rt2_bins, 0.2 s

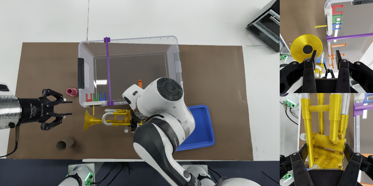R 425 41 267, -27 33 -90, 96 7 -26, 77. L 465 280 370, 7 -41 -91, 100 1 7, 42. Camera 460 4 891, 13 -1 -99, 1 -100 1

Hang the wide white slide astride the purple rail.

0 128 128 128 128 128 128 151 121 105 131 110 122 120 57
